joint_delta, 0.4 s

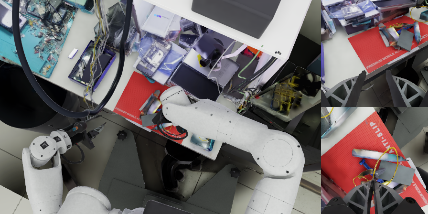R joints 7 -84 -27 -88 -35 -45 42, 384 90 97, 10 9 -99, -72 70 0, 2. L joints 127 -76 -132 -114 1 10 -67, 293 329 84, 70 -44 -56, -59 -80 -11, 36. Camera 129 41 1261, 23 8 -97, 31 -95 0

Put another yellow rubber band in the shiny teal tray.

R525636460451478437468498 L500500500500500500500499
